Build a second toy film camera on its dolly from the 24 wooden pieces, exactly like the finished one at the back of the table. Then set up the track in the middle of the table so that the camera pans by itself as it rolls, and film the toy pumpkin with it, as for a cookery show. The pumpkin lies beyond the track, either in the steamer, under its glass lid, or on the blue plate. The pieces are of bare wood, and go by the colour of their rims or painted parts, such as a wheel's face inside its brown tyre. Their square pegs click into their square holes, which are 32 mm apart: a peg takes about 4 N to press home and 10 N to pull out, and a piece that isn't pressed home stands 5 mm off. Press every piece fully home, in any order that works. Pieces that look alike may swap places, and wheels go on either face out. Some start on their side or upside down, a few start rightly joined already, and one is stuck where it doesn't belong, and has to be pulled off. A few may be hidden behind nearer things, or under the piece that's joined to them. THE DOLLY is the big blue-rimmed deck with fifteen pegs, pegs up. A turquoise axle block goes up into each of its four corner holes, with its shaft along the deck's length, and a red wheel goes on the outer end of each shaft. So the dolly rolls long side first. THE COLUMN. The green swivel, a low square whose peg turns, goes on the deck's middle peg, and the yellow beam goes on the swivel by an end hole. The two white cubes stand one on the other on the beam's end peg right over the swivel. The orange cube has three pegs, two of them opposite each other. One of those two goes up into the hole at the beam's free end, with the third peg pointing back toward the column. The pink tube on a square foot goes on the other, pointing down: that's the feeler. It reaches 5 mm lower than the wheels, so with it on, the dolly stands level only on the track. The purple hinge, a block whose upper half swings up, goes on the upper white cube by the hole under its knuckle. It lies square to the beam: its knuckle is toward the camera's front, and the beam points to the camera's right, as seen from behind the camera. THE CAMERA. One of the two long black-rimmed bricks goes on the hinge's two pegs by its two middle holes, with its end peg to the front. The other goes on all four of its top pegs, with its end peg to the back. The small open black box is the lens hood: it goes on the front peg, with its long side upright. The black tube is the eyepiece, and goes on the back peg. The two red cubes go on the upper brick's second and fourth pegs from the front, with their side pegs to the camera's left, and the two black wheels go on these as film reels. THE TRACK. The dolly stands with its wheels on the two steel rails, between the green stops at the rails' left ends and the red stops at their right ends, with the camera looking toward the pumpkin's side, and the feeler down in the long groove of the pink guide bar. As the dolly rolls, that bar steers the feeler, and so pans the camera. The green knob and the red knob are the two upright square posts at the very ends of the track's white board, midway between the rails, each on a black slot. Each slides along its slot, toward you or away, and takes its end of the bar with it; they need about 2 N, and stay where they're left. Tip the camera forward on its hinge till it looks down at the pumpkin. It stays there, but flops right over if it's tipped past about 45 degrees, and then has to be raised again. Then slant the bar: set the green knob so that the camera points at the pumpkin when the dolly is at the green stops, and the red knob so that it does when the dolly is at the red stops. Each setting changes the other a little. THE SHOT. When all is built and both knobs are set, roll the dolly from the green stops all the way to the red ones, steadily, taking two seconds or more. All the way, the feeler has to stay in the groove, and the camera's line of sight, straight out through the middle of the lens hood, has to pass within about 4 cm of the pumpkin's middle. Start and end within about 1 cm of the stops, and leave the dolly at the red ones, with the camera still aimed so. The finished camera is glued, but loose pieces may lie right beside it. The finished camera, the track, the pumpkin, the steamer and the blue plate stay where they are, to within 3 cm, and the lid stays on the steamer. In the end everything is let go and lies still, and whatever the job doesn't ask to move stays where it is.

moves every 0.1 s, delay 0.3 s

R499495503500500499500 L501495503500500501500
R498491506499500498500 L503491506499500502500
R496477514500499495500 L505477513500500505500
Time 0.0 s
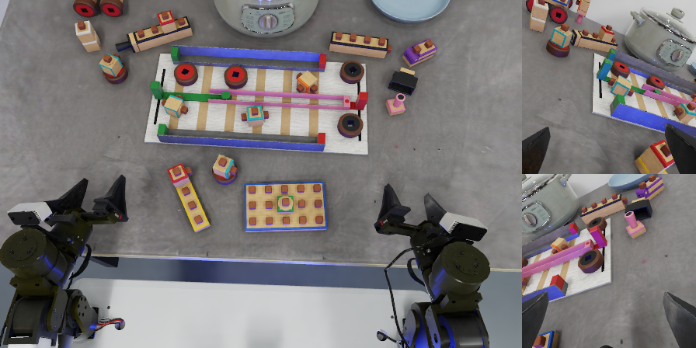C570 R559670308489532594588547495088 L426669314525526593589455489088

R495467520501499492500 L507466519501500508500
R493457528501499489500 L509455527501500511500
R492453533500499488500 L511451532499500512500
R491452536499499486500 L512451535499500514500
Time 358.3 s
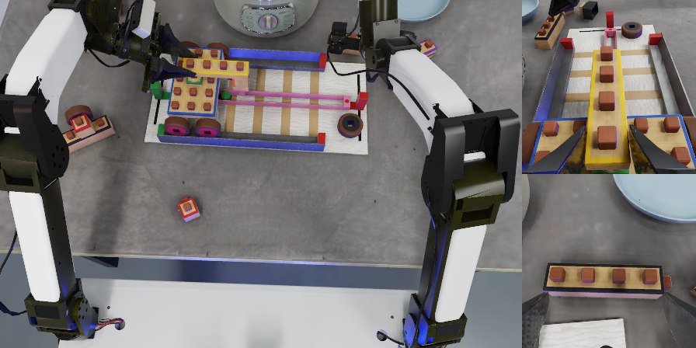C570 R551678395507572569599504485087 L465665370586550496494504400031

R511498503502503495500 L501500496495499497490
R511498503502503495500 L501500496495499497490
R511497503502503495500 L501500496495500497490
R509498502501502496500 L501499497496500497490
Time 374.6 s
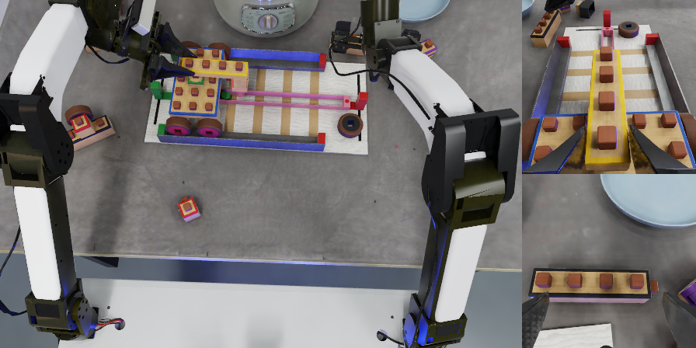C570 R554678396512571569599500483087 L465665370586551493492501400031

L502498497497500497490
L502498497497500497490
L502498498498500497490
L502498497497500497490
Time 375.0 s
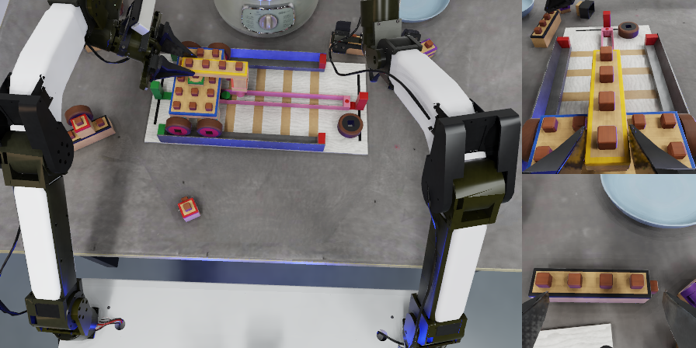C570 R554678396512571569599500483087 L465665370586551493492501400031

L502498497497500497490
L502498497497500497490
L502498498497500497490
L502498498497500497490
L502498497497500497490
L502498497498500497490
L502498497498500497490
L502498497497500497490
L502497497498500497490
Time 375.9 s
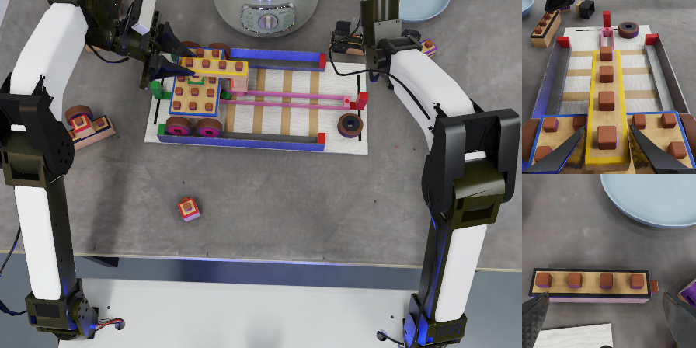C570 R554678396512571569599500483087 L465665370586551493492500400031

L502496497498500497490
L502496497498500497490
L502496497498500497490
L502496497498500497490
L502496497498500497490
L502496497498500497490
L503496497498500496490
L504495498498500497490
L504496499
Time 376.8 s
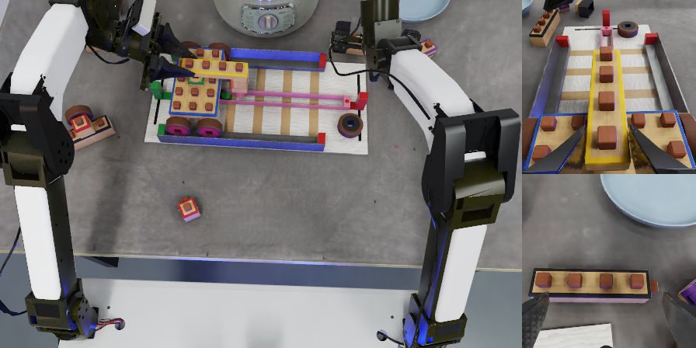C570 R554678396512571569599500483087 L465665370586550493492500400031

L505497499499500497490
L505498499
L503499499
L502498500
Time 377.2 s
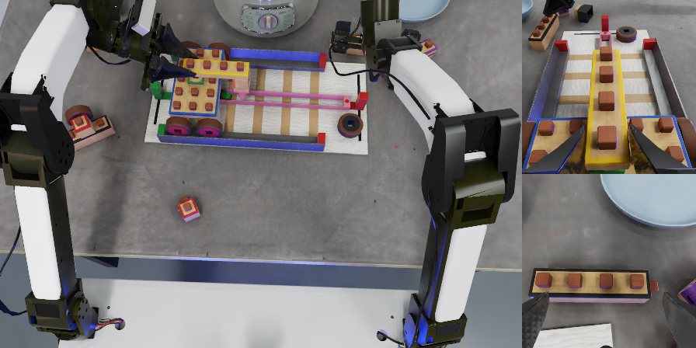C570 R554678396512571569599500483087 L466665369587548492492499400031

L502497500
L502497499
L502497499
L502497500
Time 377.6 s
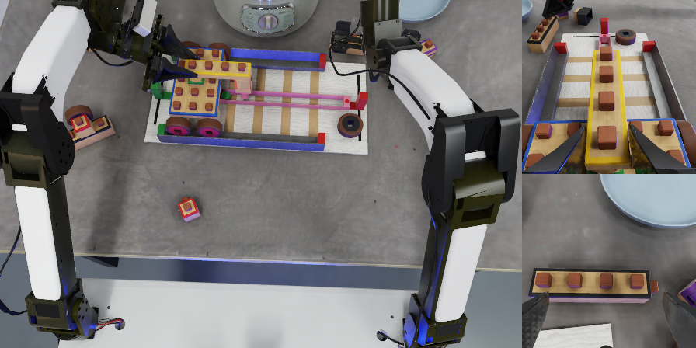C570 R554678396512571569599500483087 L466665369588547492492498400031

L502498500
L502498500
L502498500
L502498500
L501498500
L501498500
L502498500
L502498500
L501498500
L501498500
L502498500
L502498500
L501498500
L501498500
L501498500
L501498500
L501498500
L501498500
L501498500
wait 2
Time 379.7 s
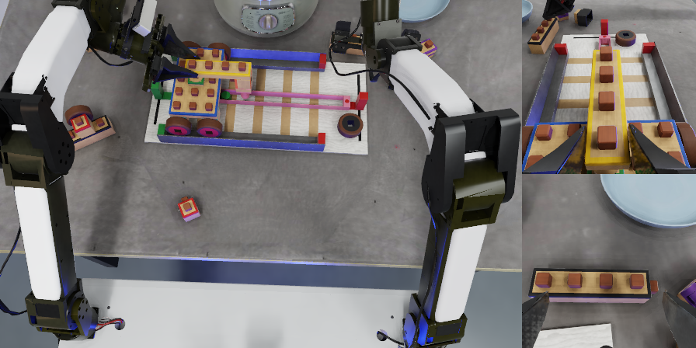C570 R554678396512571569599500483087 L466665369588547492492498400031

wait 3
L500502501501500501490
L500503502502500502490
L500503501
L499503500
L498503500
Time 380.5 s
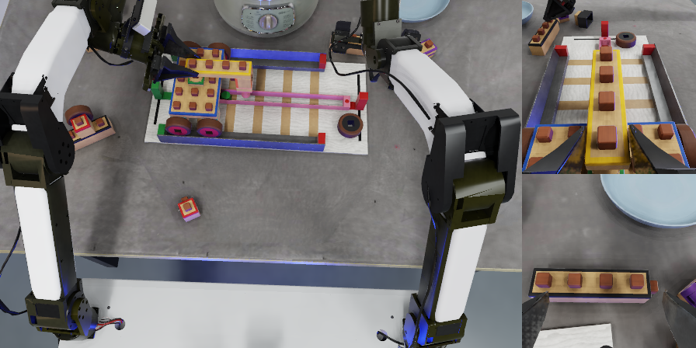C570 R554678396512571569599500483087 L467664369588546492492499400031

L498503500
L498503500
L498503500
L498503500
L498503500
L498503500
L498503500
L499502500
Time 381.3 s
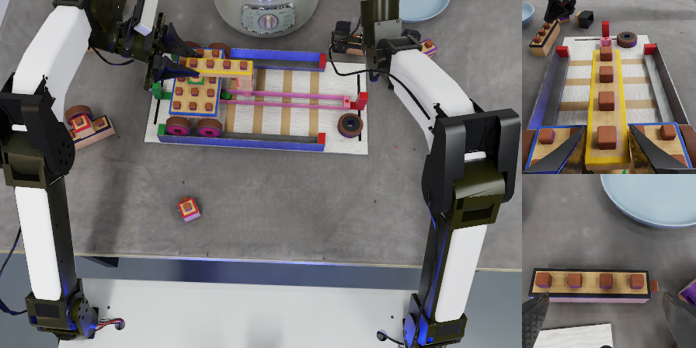C570 R554678396512571569599500483087 L467664369588547492492500400031

hold
hold
L499502500
L498504500
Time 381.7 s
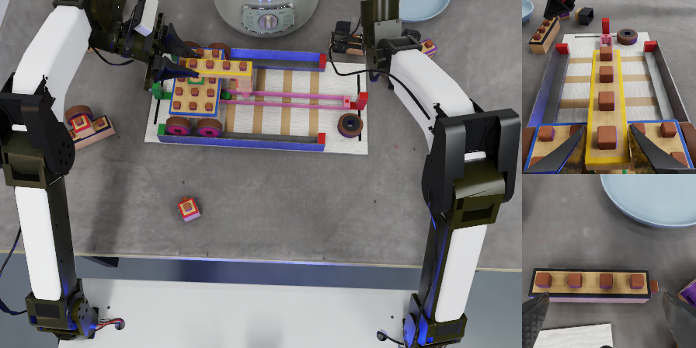C570 R554678396512571569599500483087 L467665369588548492492500400031

L498503500
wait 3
L499502500501501501490
L499503500
L499504501
L499504501
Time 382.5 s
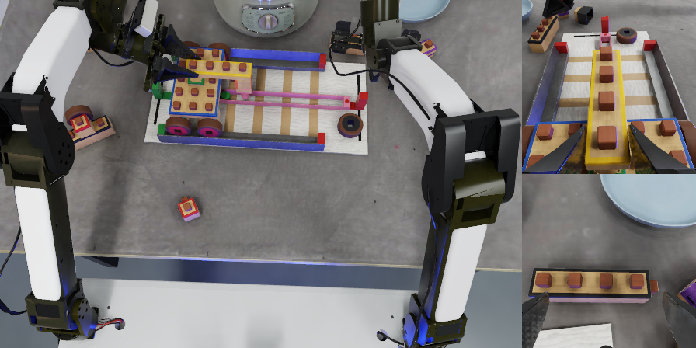C570 R554678396512571569599500483087 L467666369587548492491500400031

L499505500499500501490
L499506500
L500505500
L500504500
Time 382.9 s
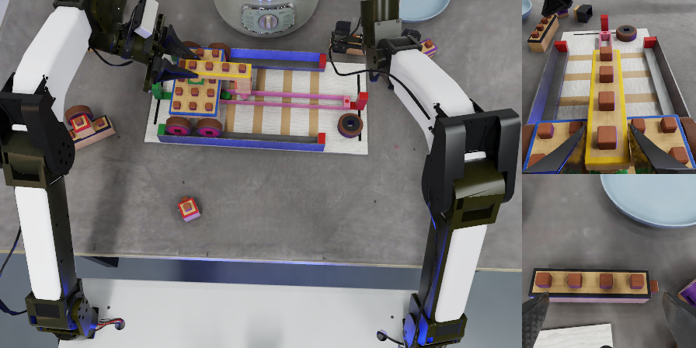C570 R554678396512571569599500483087 L466666369587549492491501400031

L501504500
L501504499
L501504500
L501503502
L500502503
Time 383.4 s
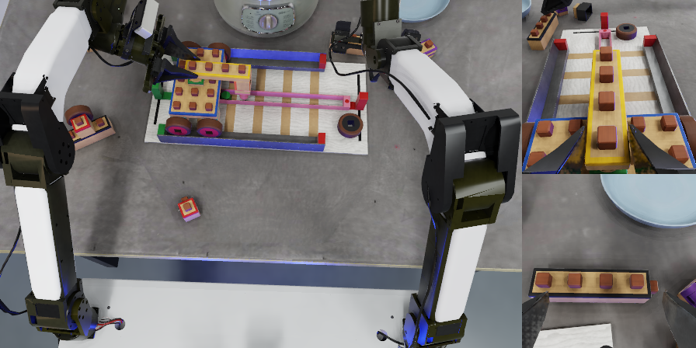C570 R554678396512571569599500483087 L466667369587549492491501400031

L499502503
L497502501
L497502499
L498503497
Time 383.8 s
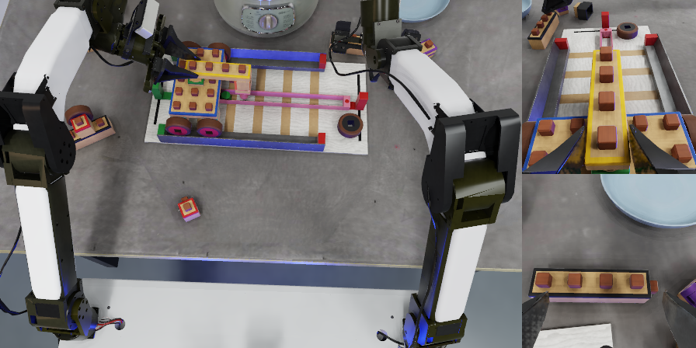C570 R554678396512571569599500483087 L466667370587549492491501400031

L499502496
L500502496
L501503497
L502502499
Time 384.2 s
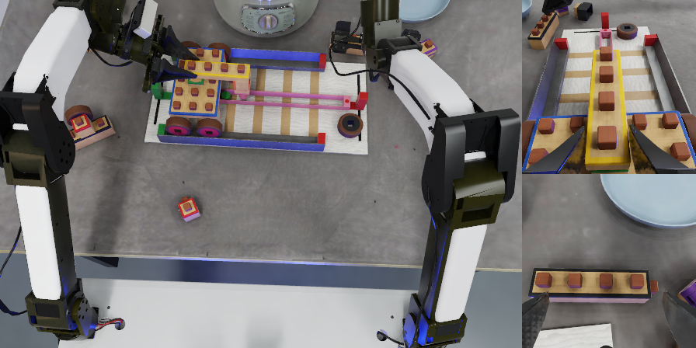C570 R554678396512571569599500483087 L466667370587549492491501400031

L503502501
L502503502
L500503502
L499506501499500502490
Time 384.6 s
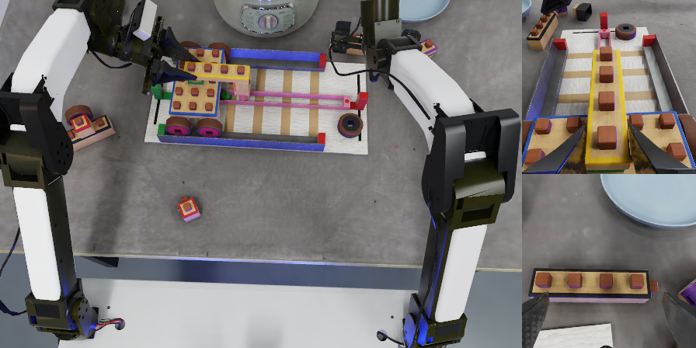C570 R554678396512571569599500483087 L466667369587548492491501400031

L498509500499500503490
L498509500499500503490
L497512500498500504490
L497515500498500505490
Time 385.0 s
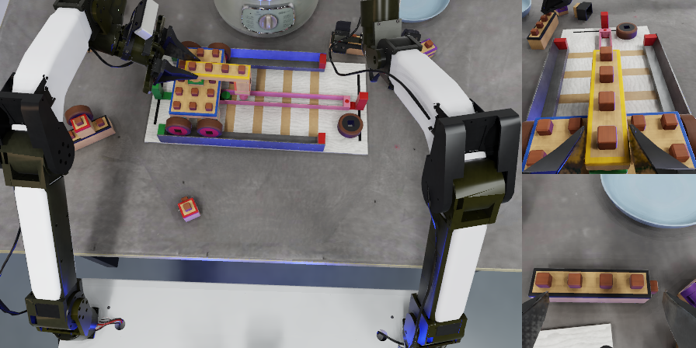C570 R554678396512571569599500483087 L466667369587549492491501400031

L496516500498500505490
L496519500498499506490
L495521499497499507490
L494523499497500508490
L493526499497500510490
L493528499497500511490
L492529499497500511490
L492532499497500512490
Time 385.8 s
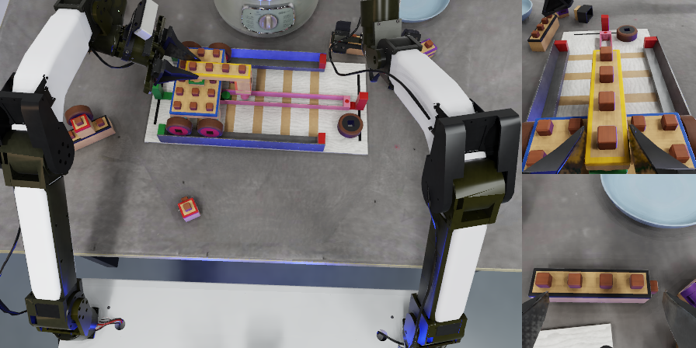C570 R554678396512571569599500483087 L466667369588548493491501400031

L491535499496499513490
L491536498496499514490
L489539498496499515490
L500500500500500500490
hold
L500504500
L500504500
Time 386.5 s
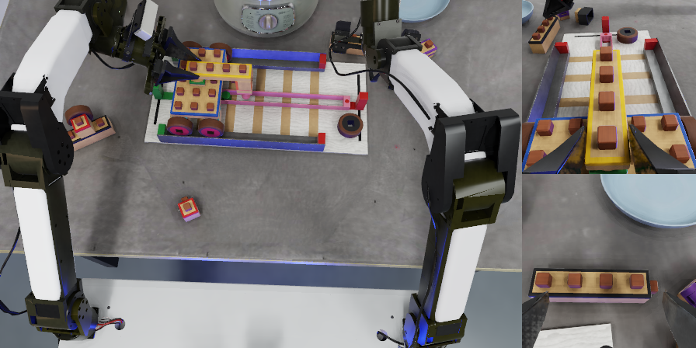C570 R554678396512571569599500483087 L467667369588546493491501400031

L500503500
L500501500
L499498500
L500494500
L500495500499500501490
L500497501499500502490
hold
